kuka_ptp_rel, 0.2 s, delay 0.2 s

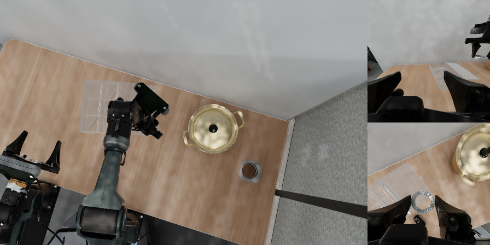R joints 10 98 -74 -7 64 38, 340 -110 132, 15 -7 -99, -39 -92 1, 53. L joints 1 1 1 -2 19 6, 178 161 159, 98 3 -20, 3 -100 -4, 100. Camera 221 -277 1121, 14 5 -99, 31 -95 0

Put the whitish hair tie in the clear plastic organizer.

R: PTP_REL {A1 3.86, A2 1.10, A3 -0.39, A4 0.39, A5 0.42, A6 4.42}
R: GRIP(47.9)
